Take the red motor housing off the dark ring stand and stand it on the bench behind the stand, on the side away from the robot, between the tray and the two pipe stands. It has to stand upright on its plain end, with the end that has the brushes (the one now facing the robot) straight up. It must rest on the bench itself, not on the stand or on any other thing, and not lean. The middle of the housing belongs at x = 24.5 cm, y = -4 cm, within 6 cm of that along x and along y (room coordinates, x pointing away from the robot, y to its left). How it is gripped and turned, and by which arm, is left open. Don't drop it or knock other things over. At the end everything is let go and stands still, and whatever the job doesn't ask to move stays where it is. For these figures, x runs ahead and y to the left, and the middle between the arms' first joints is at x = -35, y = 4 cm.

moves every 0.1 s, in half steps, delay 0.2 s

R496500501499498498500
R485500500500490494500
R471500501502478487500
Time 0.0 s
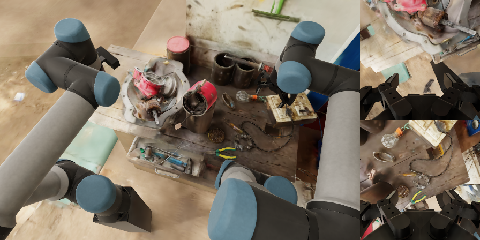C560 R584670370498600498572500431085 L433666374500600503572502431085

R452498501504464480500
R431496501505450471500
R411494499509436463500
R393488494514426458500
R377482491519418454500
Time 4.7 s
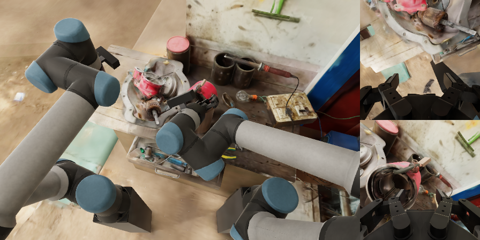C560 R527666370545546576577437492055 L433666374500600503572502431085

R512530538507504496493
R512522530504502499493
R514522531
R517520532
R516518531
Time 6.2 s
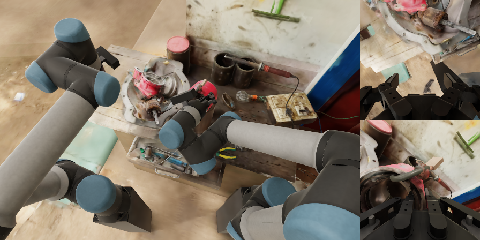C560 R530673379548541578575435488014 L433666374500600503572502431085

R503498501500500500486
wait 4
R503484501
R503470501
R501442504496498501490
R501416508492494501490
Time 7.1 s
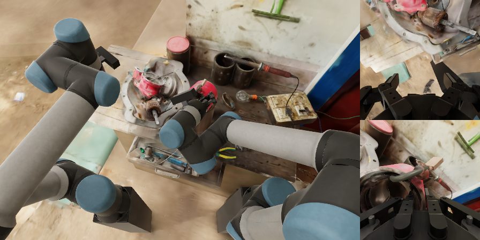C560 R531673379548541578575435488014 L433666374500600503572502431085

R498400528480484502490
R495390544470474503490
R495394564459468505490
R493398578455464504490
R493408582451460505490
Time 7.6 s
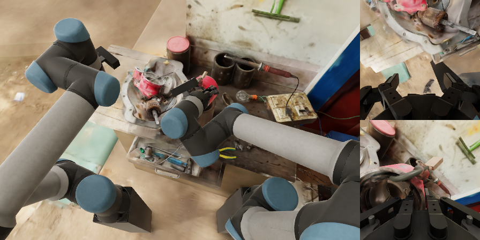C560 R530662382542550576575434501014 L433666374500600503572502431085

R494416582451460505490
R497434562464468505490
R498448540477478505490
R499462523489488504490
R500470513497494503490
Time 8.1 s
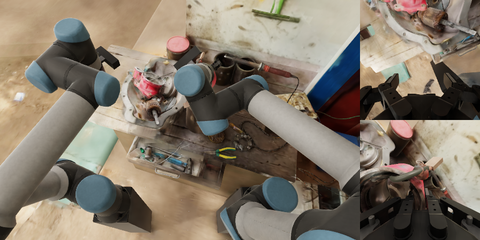C560 R529653393528569567573439532014 L433666374500600503572502431085

R498476507
R499478504
R499480503
R501484502
R500490500
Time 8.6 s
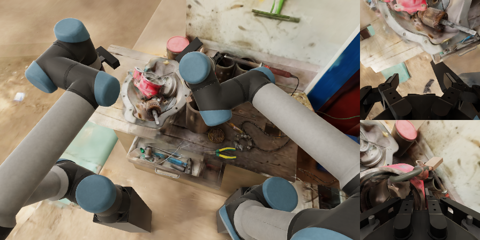C560 R529651395525571566573441535014 L433666374500600503572502431085

hold
hold
hold
R500504500
R500504500
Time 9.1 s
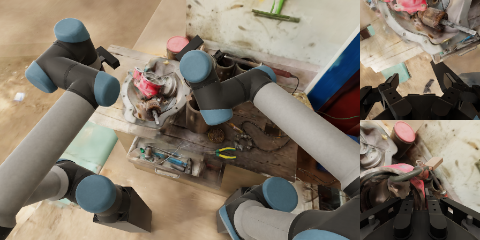C560 R529649395525570567573441534014 L433666374500600503572502431085

R496508508497498497490
R491518532486492494490
R485532566471484488490
R481550607453474484490
R483570644435462481490
R490590673421452481490
R502608690410446489490
R514622697406442496490
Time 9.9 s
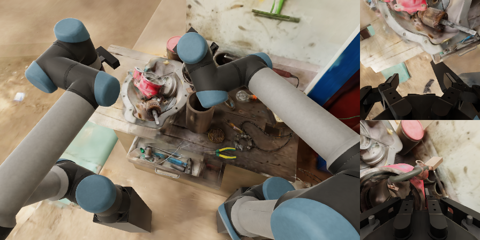C560 R527655409524581554563445554014 L433666374500600503572502431085

R530630692408442508490
R542630678415444517490
R547622655426450524490
R546606626439460526490
R539582590455470523490
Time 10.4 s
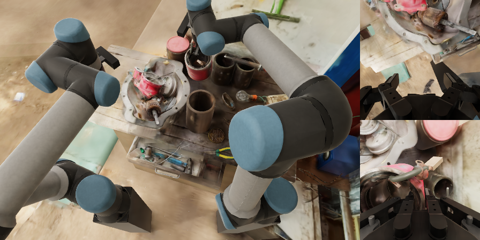C560 R530672437513598518542478588014 L433666374500600503572502431085

R526556557469482516490
R516536531482490510490
R509522514489494506490
R504514505493498504490
R503510501
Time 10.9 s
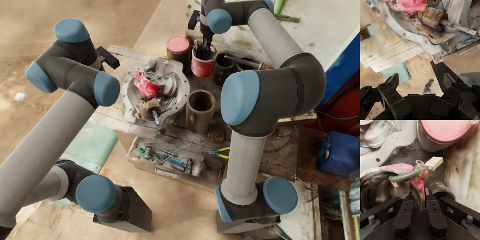C560 R534682448503600501531498595014 L433666374500600503572502431085

R502506499
R501506497
R501504497
hold
hold
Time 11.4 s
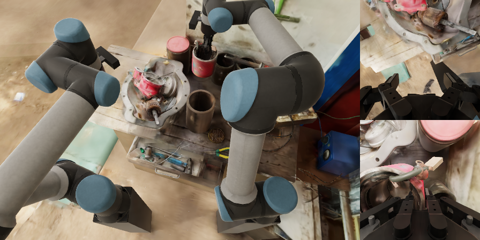C560 R535683449502600499531500595014 L433666374500600503572502431085

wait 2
R499522504
R499582511
R498658513
R499724509
R501752497
R502702493
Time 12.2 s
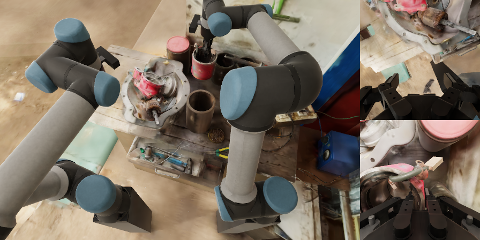C560 R534694450501600499531500595014 L433666374500600503572502431085

R502662487
R502602487
R501562489
R502536493
R501520496
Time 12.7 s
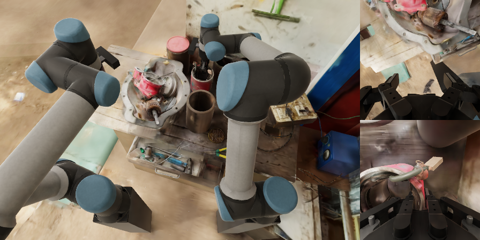C560 R535720449501600499531500595014 L433666374500600503572502431085

R501512496
R501506497
hold
hold
hold
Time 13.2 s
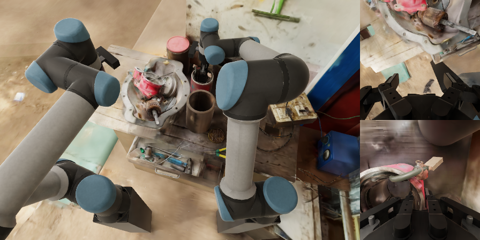C560 R535722449502600499531501595014 L433666374500600503572502431085

R500502500
R500504500
R500508500
R498512501
R498514501
R498514501
R498514501
